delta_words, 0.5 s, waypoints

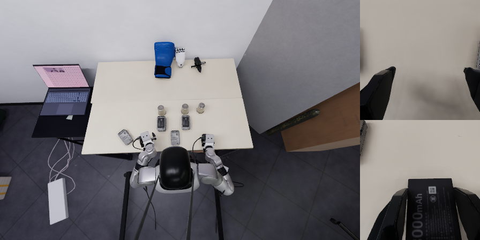R 180 964 239, 1 57 82, 100 0 -2, 48. L -229 947 244, -32 58 75, 92 2 38, 73. Camera 1006, 0 94 35, 100 0 0

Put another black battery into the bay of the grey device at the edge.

R left 147 up 14 away 3 ccw 2 tipleft 2 close 11 L left 153 down 1 away 12 ccw 16 tipright 1 close 1
